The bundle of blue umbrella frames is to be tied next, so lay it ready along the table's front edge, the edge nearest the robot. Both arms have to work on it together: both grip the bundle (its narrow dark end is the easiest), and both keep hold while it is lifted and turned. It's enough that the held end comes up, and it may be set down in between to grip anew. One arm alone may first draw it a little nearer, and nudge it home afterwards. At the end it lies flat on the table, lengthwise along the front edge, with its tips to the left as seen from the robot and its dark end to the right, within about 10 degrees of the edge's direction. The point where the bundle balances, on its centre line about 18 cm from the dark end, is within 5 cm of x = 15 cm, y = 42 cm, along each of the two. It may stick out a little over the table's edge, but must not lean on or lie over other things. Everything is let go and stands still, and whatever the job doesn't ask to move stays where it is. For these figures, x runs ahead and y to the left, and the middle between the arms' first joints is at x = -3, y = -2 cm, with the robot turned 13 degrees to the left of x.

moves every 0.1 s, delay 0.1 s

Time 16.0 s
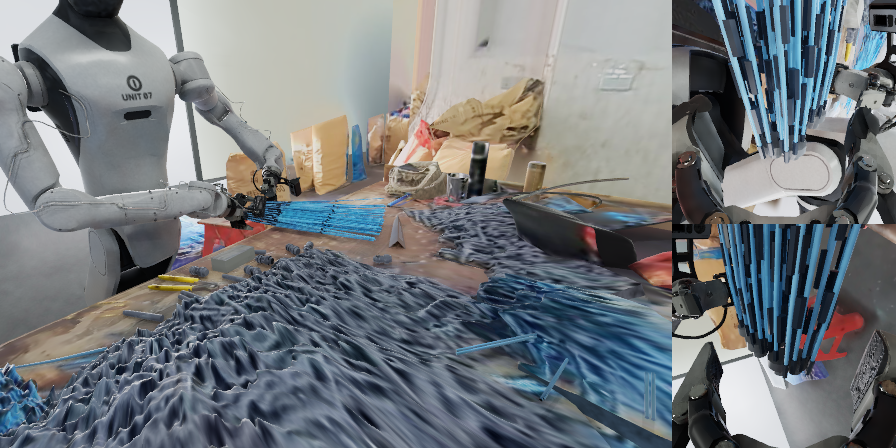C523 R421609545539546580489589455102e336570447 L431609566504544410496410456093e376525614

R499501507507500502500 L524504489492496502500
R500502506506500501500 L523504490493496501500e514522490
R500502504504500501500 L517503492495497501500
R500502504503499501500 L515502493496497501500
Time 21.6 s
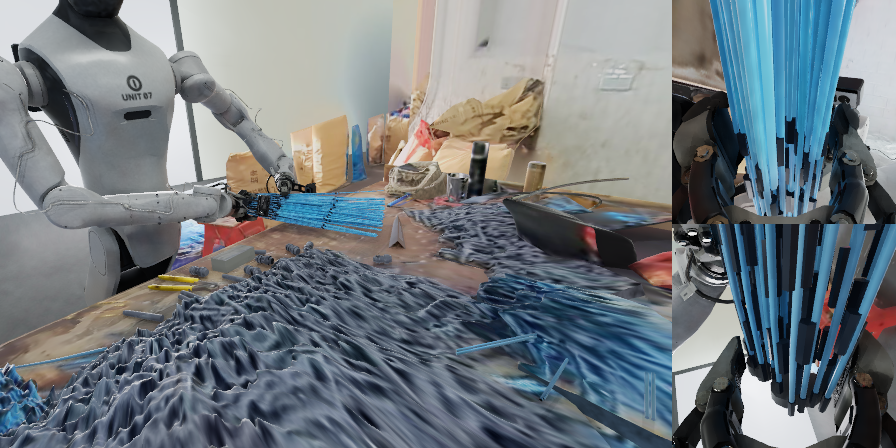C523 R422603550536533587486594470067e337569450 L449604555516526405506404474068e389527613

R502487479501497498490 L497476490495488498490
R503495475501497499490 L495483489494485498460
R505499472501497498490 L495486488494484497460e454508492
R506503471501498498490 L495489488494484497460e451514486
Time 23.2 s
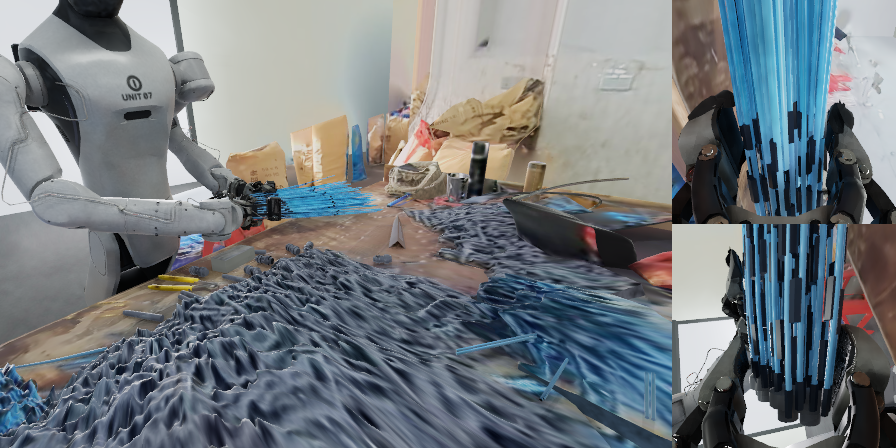C523 R431597521519523595501597476063e348563435 L443597543588513454511401494062e332533584

R515503485499501500490 L496493489498491498490
R512502489 L499491490498495497490
R511502491499501501490 L500491491498496497490
R511502491 L500491491499496497490e497499496
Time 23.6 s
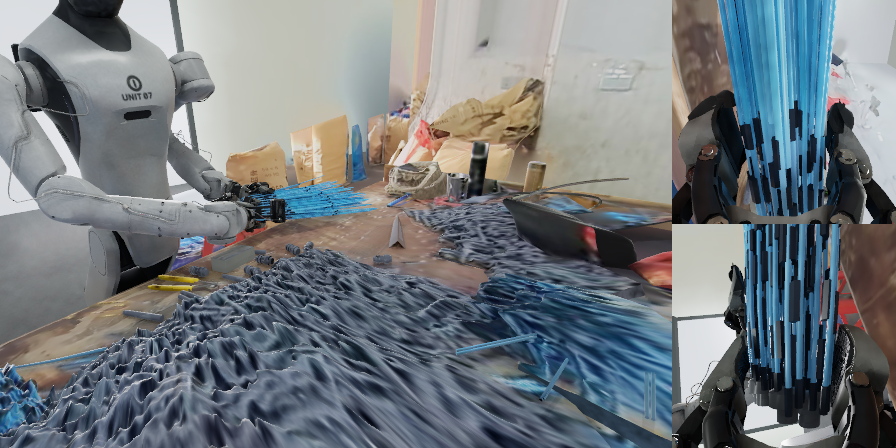C523 R434597518517523596502597476061e351561436 L441597542593513467512401496062e327533576

R512501490499501500490 L499490490499495497490e498498498
R509502492 L499491490499496497490
R508502493 L499491490499497497490
R508502493499501500490 L500491490499497497490e501500501
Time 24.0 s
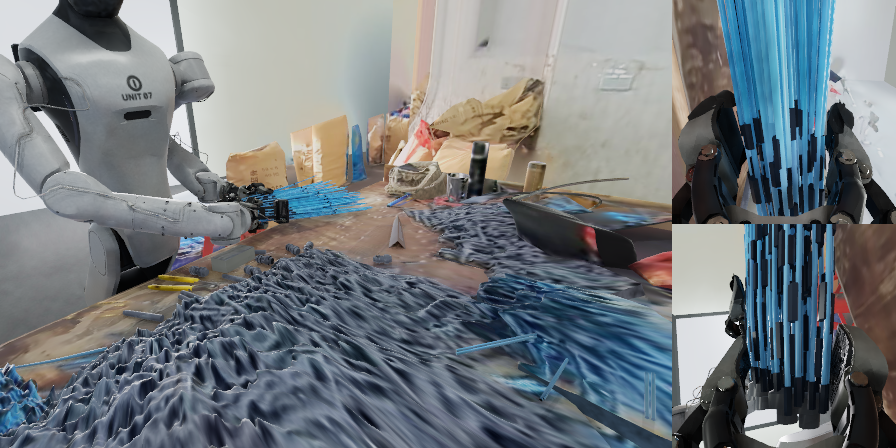C523 R436597515517524596502597476060e354559437 L440598541596513475513401497062e326533574

R507501495 L502490491499499497490e503500506
R504501497 L502490492499502497490
R503501497 L502491493499503497490
R503501497 L502491493499502497490
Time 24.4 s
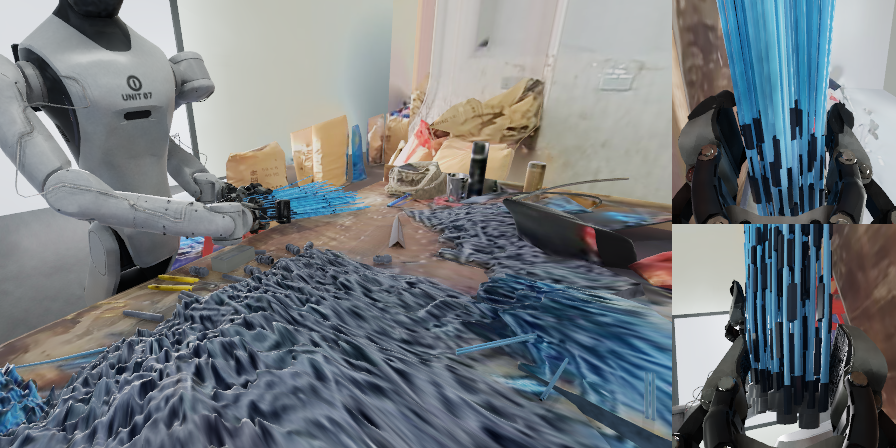C523 R437597515516524596503597475059e355558437 L440597541597513478513401498062e326533574

R502501497 L502491493499502497490
R502501498 L502491493499502497490
R503501498 L502491493499502497490
R503502498 L502491493499502497490
R502504498 L502494493499502497490
R502507498499501501490 L502498493499502497490
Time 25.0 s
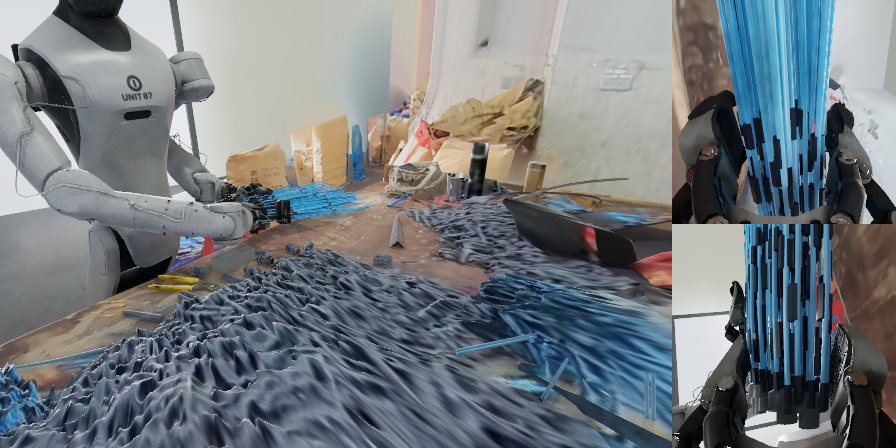C523 R437597515517524596503597475059e355558437 L440597541597513478513401498062e326533575

R502513498497501501490 L502506493499502497490
R502517498495501501490 L502512494500502497490e513513508
R502516499495501501490 L502512494500503497490e514513510
R501513499496500501490 L502511494500503497490
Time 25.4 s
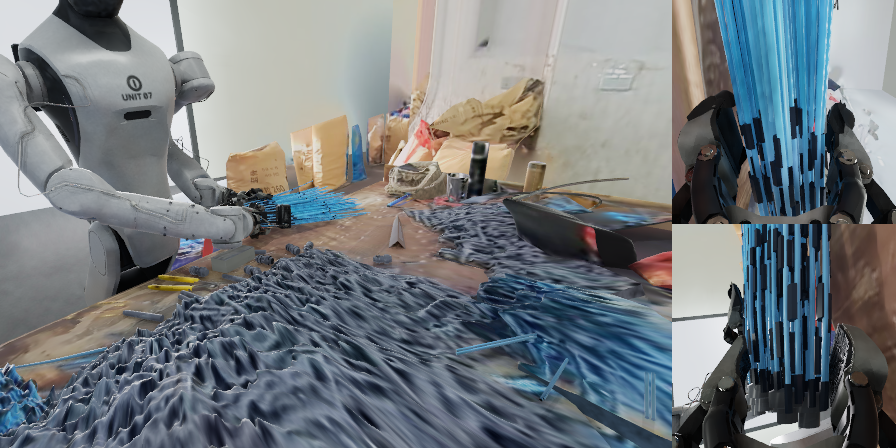C523 R437602514517528595502596471060e356558437 L440603540597513478513401498063e329536575

R501506499498500501521 L502506495500502497490
R501502500499500501520 L502505495
R495498497499501501517 L501504496
R490496492499501501505 L501503497
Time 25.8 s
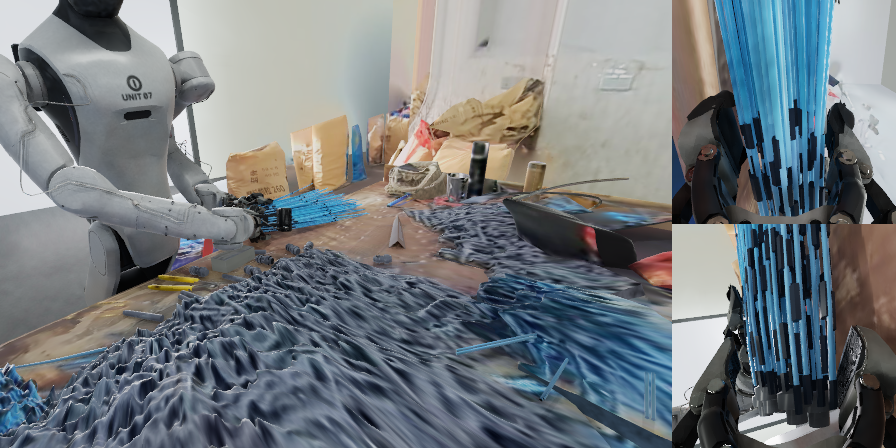C523 R437604513517532593500595467080e354558436 L440606539597510476510401498062e332540576

R482496487498502500500 L501506498e506505504
R477497483497503500500 L501508498e508506504
R473494481498502500512 L501509498
R473492480498502500512 L500511499
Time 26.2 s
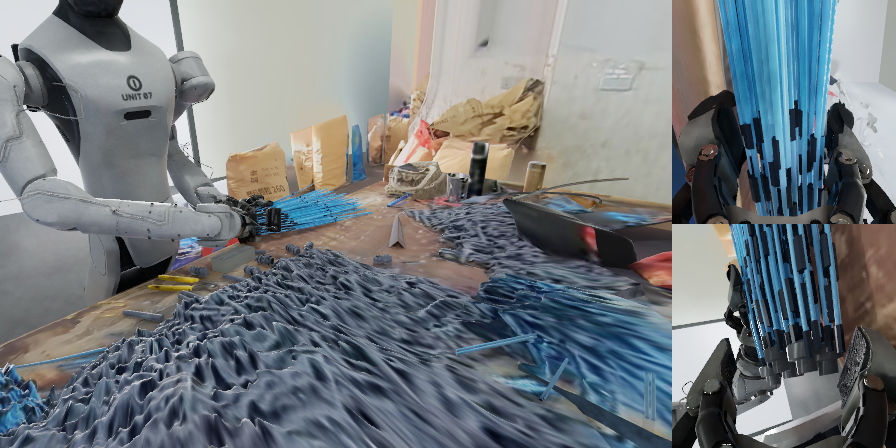C523 R430603508519535592499593464083e346562429 L441608539597509475509400498062e333541577

R476485480498502501525 L499509499
R478479481499502501519 L499507500
R486482487500501500512 L499506500
R486481488500500500512 L499505500
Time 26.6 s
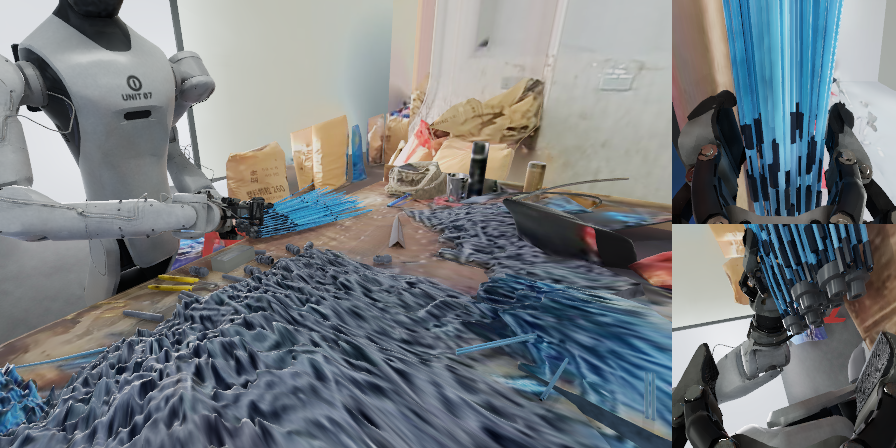C523 R420596501521538590498592462110e334563419 L441609539596508475508400498062e335543576

R484475487500500500510 L499505500
R488478488500501500506e484501492 L499505500
R491485491e488502496 L499504500
R492488493 L499504500
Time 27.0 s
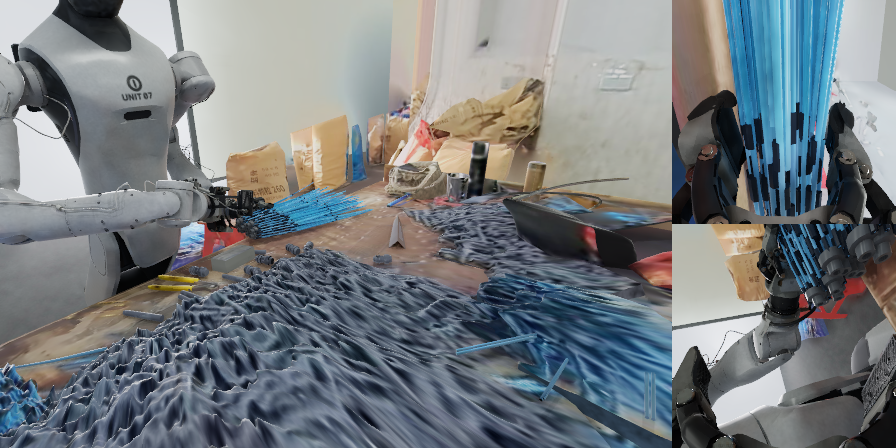C523 R416588497521538590498592462119e329563415 L441609539596508475508400498062e335543576

R495493494 L499505500500500502526
R499499496 L499504500500500502526
R500502498 L499501500500500500521
R500502498 L500499499500500500505
